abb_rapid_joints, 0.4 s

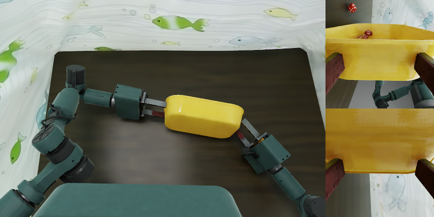R joints 113 -118 111 111 60 -64 13, 363 -263 89, 81 58 -7, 12 -6 99, 68. L joints -14 126 -36 50 -142 101 36, 415 -8 100, -15 -99 -6, 12 -8 99, 67. Camera 173 -17 839, 32 1 -95, 2 -100 0
T_ROB_R: MoveAbsJ [113.3,-117.8,111.3,110.6,60.1,-63.6,13.2], vmax, fine, tool0;
T_ROB_R: g_MoveTo 67.9;
T_ROB_L: MoveAbsJ [-14.0,126.2,-36.4,50.3,-142.4,101.3,35.9], vmax, fine, tool0;
T_ROB_L: g_MoveTo 67.1;

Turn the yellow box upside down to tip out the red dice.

T_ROB_R: MoveAbsJ [113.3,-117.7,107.4,115.4,49.7,-65.7,28.4], vmax, fine, tool0;
T_ROB_R: g_MoveTo 66.2;
T_ROB_L: MoveAbsJ [-14.9,126.9,-37.7,51.9,-141.7,101.3,28.4], vmax, fine, tool0;
T_ROB_L: g_MoveTo 66.1;
